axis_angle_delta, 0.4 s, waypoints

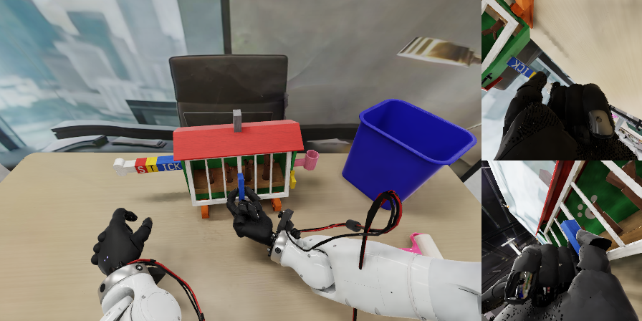R 520 -3 127, 98 9 18, 11 -99 -6, 10, tips -13 -141 200, -12 -154 192, -21 -125 110, -6 -125 109, 8 -117 98. L 429 230 138, 91 -27 -32, 26 96 -6, 22, tips -12 128 204, -2 156 196, -19 123 108, -9 124 94, 8 116 92. Camera 166 -8 612, 69 1 -72, 1 -100 0

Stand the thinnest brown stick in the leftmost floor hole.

right position: 0.5 0.1 -0.5; rotation: 0.08 -1.00 0.01 3.2; gripper: 1.6; thumb: -0.3 0.1 0.1; index: -0.1 -0.2 0.1
left position: 0.0 0.0 0.0; gripper: 2.4; thumb: 0.1 0.1 0.0; index: 0.0 -0.1 0.0; ring: 0.0 0.0 0.0
